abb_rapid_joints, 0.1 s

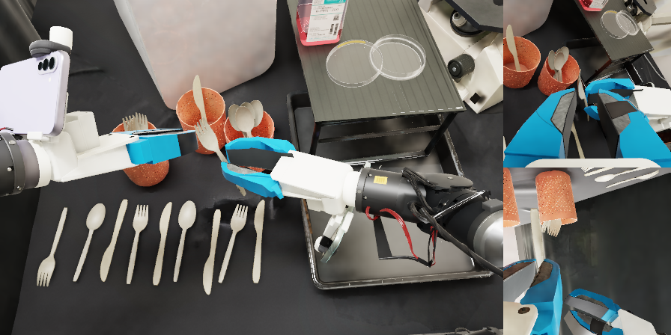R joints 12 77 -28 -77 -52 16, 290 23 196, 39 88 -27, -86 45 23, 8. L joints 6 61 -60 -48 67 166, 290 75 267, 46 -66 -59, -44 -75 49, 23. Camera 3 -7 715, 46 -1 -89, -7 -100 -3
T_ROB_R: MoveAbsJ [12.2,77.1,-27.6,-76.5,-52.4,15.7], vmax, fine, tool0;
T_ROB_R: g_MoveTo 7.5;
T_ROB_L: MoveAbsJ [6.1,61.2,-59.5,-47.8,67.3,165.8], vmax, fine, tool0;
T_ROB_L: g_MoveTo 22.9;

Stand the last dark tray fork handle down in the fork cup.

T_ROB_R: MoveAbsJ [10.2,78.7,-29.3,-78.7,-56.4,16.7], vmax, fine, tool0;
T_ROB_R: g_MoveTo 1.1;
T_ROB_L: g_MoveTo 23.4;
